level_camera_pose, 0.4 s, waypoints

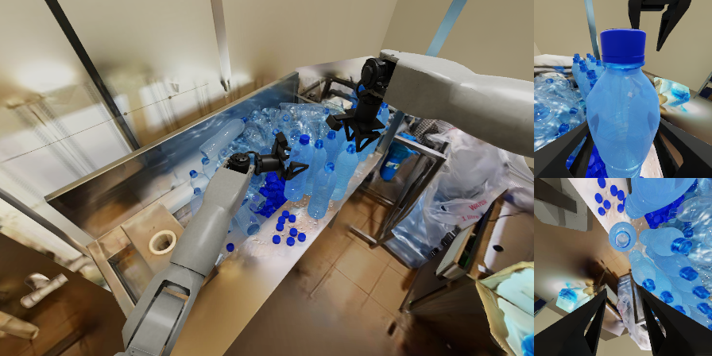R 268 419 526, 1 100 0, -22 0 98, 51. L 114 501 539, 95 14 28, 29 -2 -96, 72. Base. Head 0 49. Camera 775, 0 74 67, 100 0 0
R567605381501600500478500598051 L528625385595514528529498404072 B500500500 E500500

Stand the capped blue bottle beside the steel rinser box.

R567605381501600500478500598052 L528622385595512528528499404032
